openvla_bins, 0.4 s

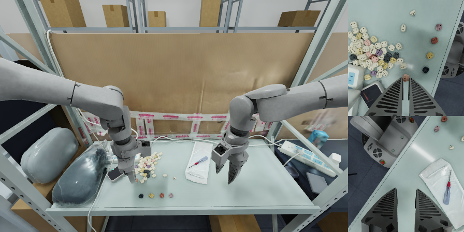R 211 250 590, 0 84 54, -57 -45 69, 50. L -181 284 630, 0 84 55, 27 53 -80, 14. Base. Camera 629, 0 -84 -55

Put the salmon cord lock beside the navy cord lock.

128 128 128 128 128 128 107 115 160 102 129 126 128 18 128 128 128
